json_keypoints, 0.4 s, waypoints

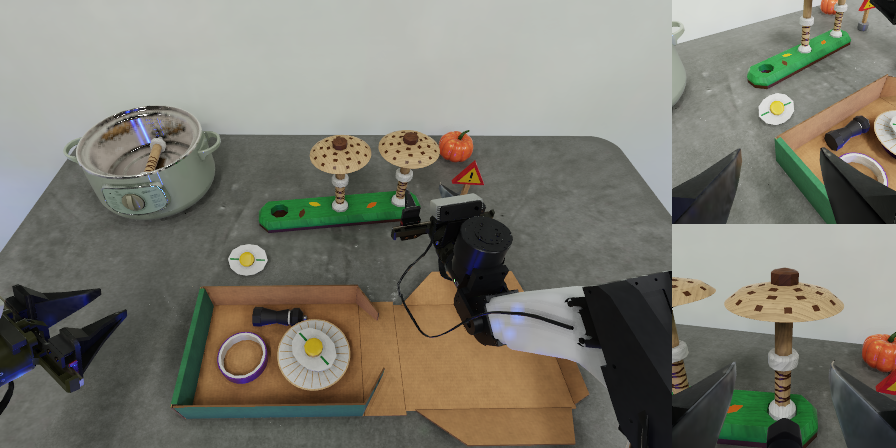R 538 -187 141, 98 21 -6, 21 -98 -1, 58. L 298 248 186, 75 -51 -42, -57 -82 0, 49. Camera 73 -34 605, 65 0 -76, 0 -100 0
{"right": {"points": [421.4, -213.0, 147.7, 530.2, -149.4, 141.3, 546.8, -225.5, 140.5]}, "left": {"points": [208.2, 310.0, 236.4, 278.4, 219.9, 186.0, 317.5, 276.7, 186.1]}}

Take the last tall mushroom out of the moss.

{"right": {"points": [454.8, -207.2, 141.3, 563.8, -143.6, 134.5, 580.2, -220.8, 134.1]}, "left": {"points": [208.2, 309.8, 236.9, 277.7, 219.0, 186.5, 317.5, 276.2, 186.6]}}
